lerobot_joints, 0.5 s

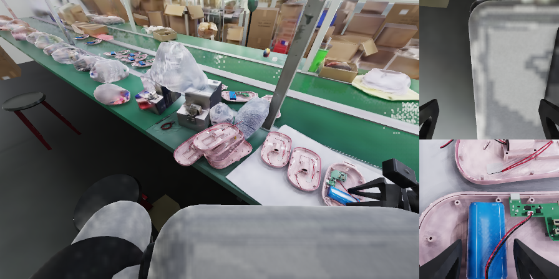R joints -59 130 -99 -127 33 -23 -39, 217 -307 34, 41 56 -72, 80 -59 0, 45. L joints 48 16 0 -105 -1 52 -1, 146 200 -449, 5 2 -100, -2 -100 -2, 89. Torso joints 455. Base. Camera 61 62 413, 69 1 -72, 1 -100 0
{"right_j1.pos": -59.1, "right_j2.pos": 130.2, "right_j3.pos": -98.9, "right_j4.pos": -126.6, "right_j5.pos": 33.4, "right_j6.pos": -23.1, "right_j7.pos": -38.7, "right_grip.pos": 50, "left_j1.pos": 48.0, "left_j2.pos": 16.5, "left_j3.pos": 0.2, "left_j4.pos": -105.2, "left_j5.pos": -1.4, "left_j6.pos": 51.9, "left_j7.pos": -0.7, "left_grip.pos": 99, "t1.pos": 455.5, "forward.pos": 0.0, "left.pos": 0.0, "turn_left.pos": 0.0}

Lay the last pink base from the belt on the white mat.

{"right_j1.pos": -60.5, "right_j2.pos": 125.7, "right_j3.pos": -89.3, "right_j4.pos": -122.1, "right_j5.pos": 44.4, "right_j6.pos": -26.1, "right_j7.pos": -52.0, "right_grip.pos": 51, "left_j1.pos": 48.0, "left_j2.pos": 16.5, "left_j3.pos": 0.2, "left_j4.pos": -105.2, "left_j5.pos": -1.4, "left_j6.pos": 51.9, "left_j7.pos": -0.7, "left_grip.pos": 99, "t1.pos": 455.5, "forward.pos": 0.0, "left.pos": 0.0, "turn_left.pos": -0.1}
